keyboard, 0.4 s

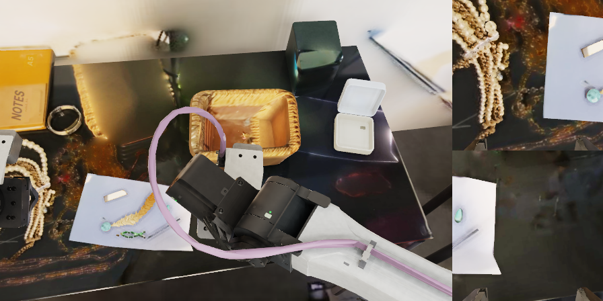R 35 653 234, -8 89 45, 99 10 -2, 40. L -283 657 247, 10 90 43, 99 -9 -4, 40. Camera 834, 4 89 45, 100 -5 0

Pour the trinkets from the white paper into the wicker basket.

R> a28 f17 s11 e1 j1 x5 L> d9 f17 s1 e2 l1 x6
